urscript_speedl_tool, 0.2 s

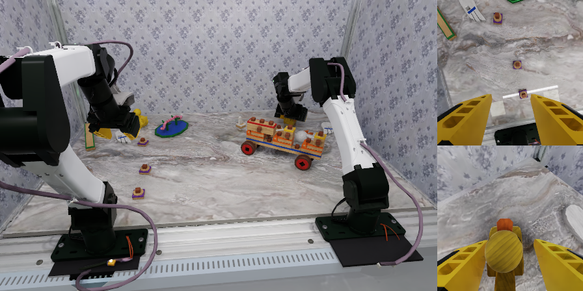R 319 478 1071, 39 72 57, 84 -2 -54, 69. L -270 344 654, 5 93 37, 99 -1 -12, 59. Camera 510, 0 50 87, 100 0 0

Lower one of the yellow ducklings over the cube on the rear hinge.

speedl(in_tool([0.002, 0.000, 0.001, -0.02, 0.02, -0.02]), a=5) # right
rq_move(64) # right
speedl(in_tool([0.000, 0.000, 0.000, 0.00, 0.00, 0.00]), a=5) # left
rq_move(94) # left
